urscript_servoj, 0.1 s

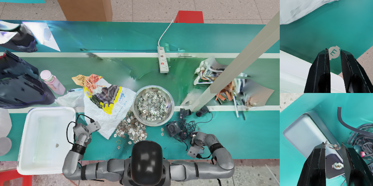R joints -21 -101 44 -16 -27 -37 45, 142 -286 73, -6 -5 -100, 47 88 -8, 20. L joints 23 88 23 -22 0 52 -79, 156 332 104, -5 1 -100, -80 -60 3, 16. Camera 26 46 1149, 37 0 -93, 4 -100 2
servoj([-0.3595, -1.7691, 0.7697, -0.2719, -0.4739, -0.6510, 0.7930]) # right
rq_move(190) # right
servoj([0.3951, 1.5381, 0.4015, -0.3888, -0.0076, 0.9134, -1.3802]) # left
rq_move(204) # left

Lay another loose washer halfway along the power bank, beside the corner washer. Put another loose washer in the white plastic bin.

servoj([-0.3576, -1.7633, 0.7674, -0.1037, -0.5125, -0.7564, 0.6579]) # right
rq_move(255) # right
servoj([0.5356, 1.5709, 0.6122, -0.0933, 0.0547, 0.8442, -1.3498]) # left
rq_move(255) # left
